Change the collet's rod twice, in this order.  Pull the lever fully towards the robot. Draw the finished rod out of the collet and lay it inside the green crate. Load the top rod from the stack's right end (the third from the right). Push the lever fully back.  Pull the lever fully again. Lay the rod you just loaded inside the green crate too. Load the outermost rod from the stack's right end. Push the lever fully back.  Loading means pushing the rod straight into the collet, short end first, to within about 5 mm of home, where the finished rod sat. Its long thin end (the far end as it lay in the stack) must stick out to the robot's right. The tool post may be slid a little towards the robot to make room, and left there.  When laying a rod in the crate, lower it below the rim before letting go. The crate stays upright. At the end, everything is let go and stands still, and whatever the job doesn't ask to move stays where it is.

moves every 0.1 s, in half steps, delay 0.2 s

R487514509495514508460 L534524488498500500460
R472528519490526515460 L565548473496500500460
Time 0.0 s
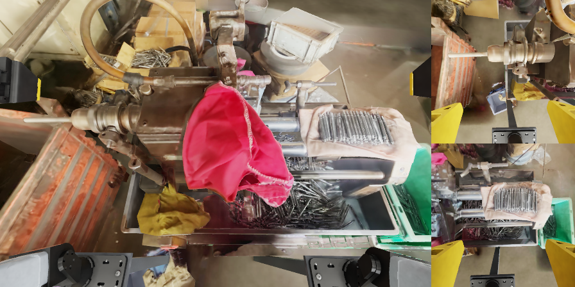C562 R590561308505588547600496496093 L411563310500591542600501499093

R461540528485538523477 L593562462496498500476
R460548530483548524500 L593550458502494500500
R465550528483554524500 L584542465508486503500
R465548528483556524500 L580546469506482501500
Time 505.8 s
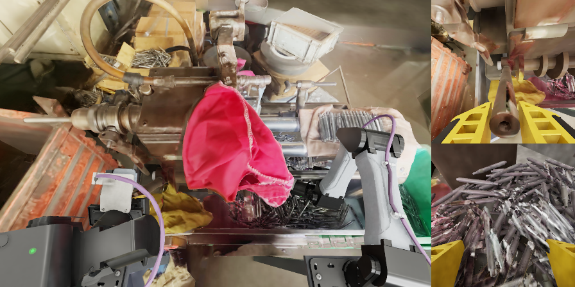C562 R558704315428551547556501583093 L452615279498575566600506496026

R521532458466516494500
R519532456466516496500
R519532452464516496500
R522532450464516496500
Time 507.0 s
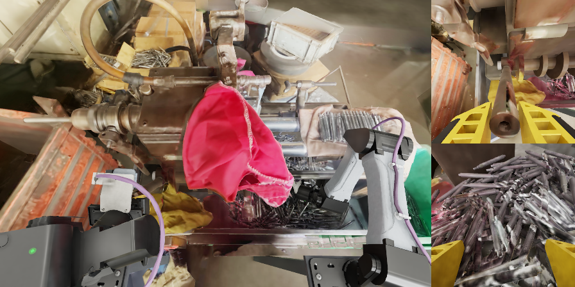C562 R561705311429553548559506581093 L452615279498575566600506496026

R508526465470510497500
R508526465470510497500
R508526465470510497500
R508526465470510497500
R506526464472510497500
R504524464472508499500
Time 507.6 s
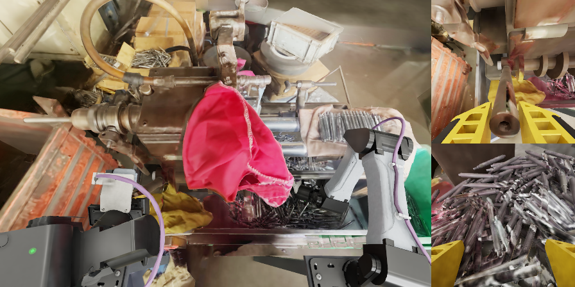C562 R561704311429553548559506581093 L452615279498575566600506496026

R506524466472508499500
R504524466472508499500
R504524466472508499500
R504524466472508497500
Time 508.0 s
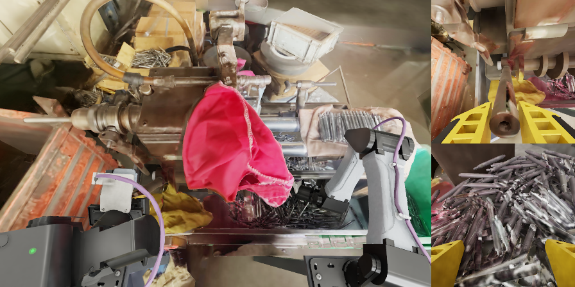C562 R561704310429553547559506581093 L452615279498575566600506496026

R504524466472508497500
R504524466474508497500
R504524466472508497500
R504524466472508497500
R504524466472508497500
R500500500500500500500
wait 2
R500504498
R506500505500500502500
R509496511504500502500
R501482508509496511500
R489470505514490520500
R474458499519482526500
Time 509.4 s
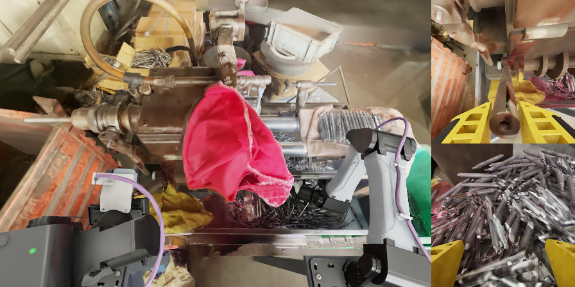C562 R563704311430553549561506579093 L452615279498575566600506496026

R462448496523476533500
R466454496521478528500
R472464499516482522500
R480474500512486515500
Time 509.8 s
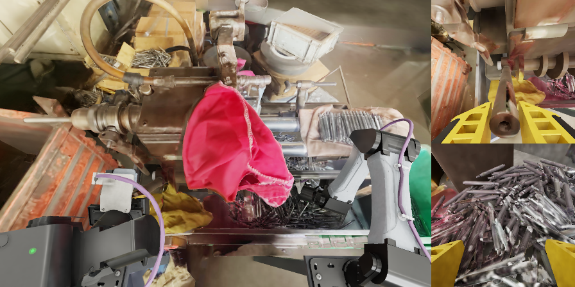C562 R561701310425544549557507582093 L452615279498575566600506496026

R484480502511488511500
R484482502511488511500
R486482502511488511500
R485482504511490511500
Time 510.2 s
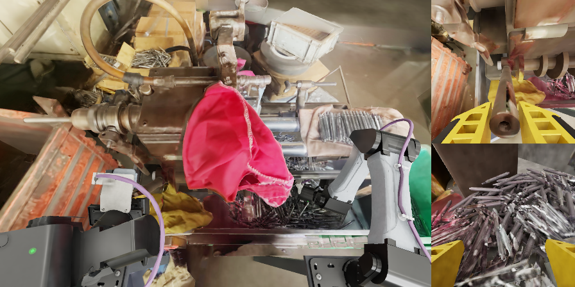C562 R560700310423542548556507583093 L452615279498575566600506496026

R487482505511490509500
R487484505509490509500
R485484504509490511500
R487484505509490511500
R487484505509490509500
R487484505509490509500
R487484505509490509500
R487484507509490509500
R468484515511484505500
R453486523514478504500
R453486525512478503500
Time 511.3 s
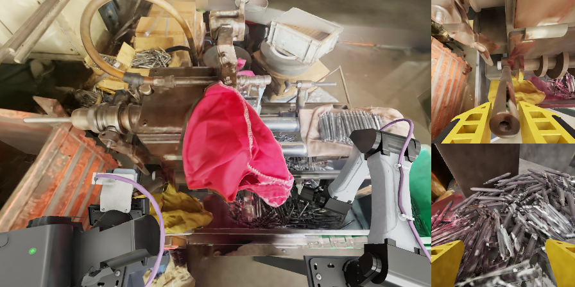C562 R560700310422541548555507583093 L452615279498575566600506496026

R462496534508484497500
R479504540507494491500
R489504541507498491500
R497506542505502489500
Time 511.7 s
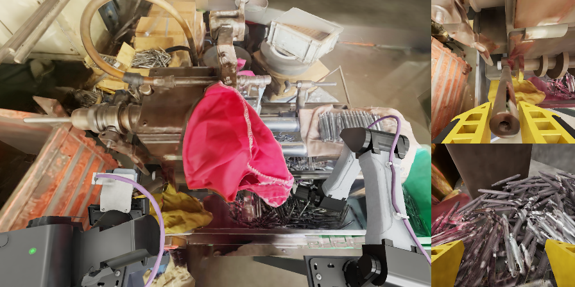C562 R554700309420543541549508587093 L452615279498575566600506496026

R504506541505504491500
R506506541505504491500
R506504539505504491500
R502500536507502493500
